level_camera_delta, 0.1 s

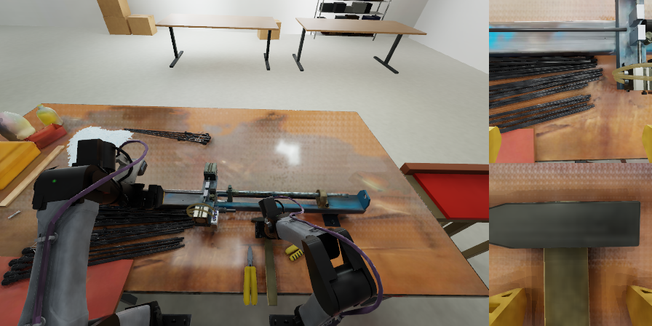R 124 783 365, 2 93 35, 100 -2 0, 66. L -288 480 322, 2 87 49, 100 -2 -2, 93. Camera 799, 2 72 70, 100 -3 0

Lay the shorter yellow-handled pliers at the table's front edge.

R499427505503501501499 L500500500
